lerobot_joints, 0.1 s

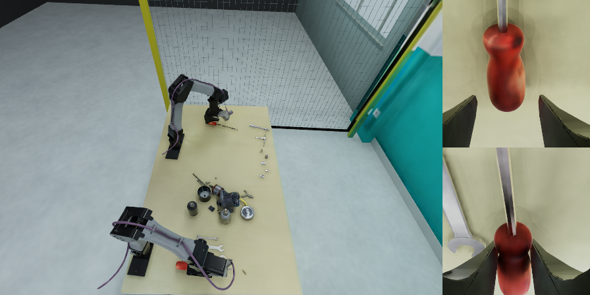R joints -10 97 59 -53 0 -10, 240 -362 28, -2 1 -100, -1 -100 -1, 27. L joints 45 104 68 -56 0 56, 186 536 36, -2 -2 -100, -20 -98 2, 53. Camera 371 -534 1057, -6 63 -77, 100 10 1
{"right_j1.pos": -10.5, "right_j2.pos": 97.4, "right_j3.pos": 59.5, "right_j4.pos": -53.0, "right_j5.pos": -0.2, "right_j6.pos": -10.4, "right_grip.pos": 32, "left_j1.pos": 44.7, "left_j2.pos": 103.6, "left_j3.pos": 68.4, "left_j4.pos": -56.3, "left_j5.pos": -0.3, "left_j6.pos": 56.1, "left_grip.pos": 61}

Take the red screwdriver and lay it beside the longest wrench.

{"right_j1.pos": -10.4, "right_j2.pos": 98.3, "right_j3.pos": 58.6, "right_j4.pos": -51.6, "right_j5.pos": -0.3, "right_j6.pos": -10.2, "right_grip.pos": 0, "left_j1.pos": 44.7, "left_j2.pos": 104.5, "left_j3.pos": 67.1, "left_j4.pos": -54.0, "left_j5.pos": -0.3, "left_j6.pos": 56.0, "left_grip.pos": 60}
